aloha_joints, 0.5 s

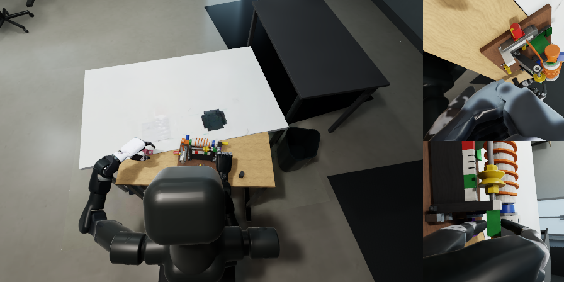R joints -5 9 12 -4 -89 11 -17, 465 -95 101, 84 33 -44, 49 -10 86, 16, tips -22 109 163, -23 146 180, -27 98 112, -46 102 113, -63 103 107. L joints -24 48 -2 -8 14 -14 -39, 431 236 160, -15 -73 -66, 79 -49 36, 48, tips 47 102 159, 50 172 163, 42 111 103, 62 113 95, 77 117 89. Camera -27 -37 1125, 47 -3 -88, -4 -100 2
[-0.425, 0.846, -0.033, -0.138, 0.236, -0.247, -0.680, 0.66, 0.047, 0.102, 0.159, 0.050, 0.172, 0.163, 0.042, 0.111, 0.103, 0.062, 0.113, 0.095, 0.077, 0.117, 0.089, -0.082, 0.163, 0.217, -0.073, -1.545, 0.186, -0.302, 0.23, -0.022, 0.109, 0.163, -0.023, 0.146, 0.180, -0.027, 0.098, 0.112, -0.046, 0.102, 0.113, -0.063, 0.103, 0.107]

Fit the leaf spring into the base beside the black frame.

[-0.425, 0.846, -0.033, -0.138, 0.236, -0.247, -0.680, 0.74, 0.047, 0.103, 0.159, 0.050, 0.172, 0.163, 0.042, 0.111, 0.102, 0.062, 0.113, 0.095, 0.077, 0.117, 0.089, -0.077, 0.157, 0.220, -0.068, -1.537, 0.183, -0.312, 0.55, -0.023, 0.105, 0.164, -0.024, 0.157, 0.181, -0.027, 0.098, 0.112, -0.046, 0.102, 0.113, -0.063, 0.103, 0.107]
